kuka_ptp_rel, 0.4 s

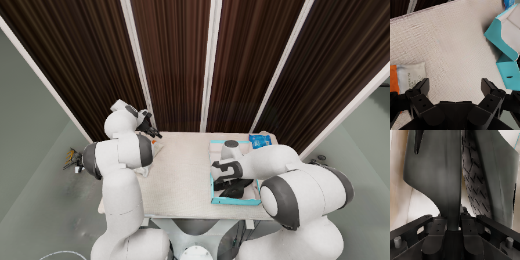R joints 1 6 15 -148 -3 144 46, 382 -136 67, -17 -6 -98, -94 -30 18, 12. L joints 9 33 11 -95 -43 104 22, 622 311 161, -4 -63 -78, -45 -68 58, 85. Camera -61 52 1060, 65 1 -76, 6 -100 3

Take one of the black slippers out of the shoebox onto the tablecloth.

R: PTP_REL {A1 -0.18, A2 -6.03, A3 0.64, A4 0.20, A5 2.82, A6 -5.96, A7 -2.05}
R: GRIP(0.0)
L: PTP_REL {A1 2.33, A2 3.11, A3 -1.14, A4 5.43, A5 3.98, A6 -2.01, A7 14.08}
